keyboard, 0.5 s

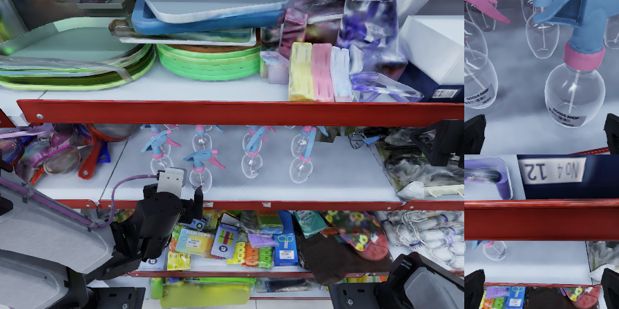R 362 253 275, -5 55 83, 100 4 3, 90. L -126 478 322, 14 35 93, 99 1 -16, 89. Camera 558, 0 74 68, 100 -1 0

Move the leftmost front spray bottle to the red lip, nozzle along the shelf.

L> a33 r7 w10 q6
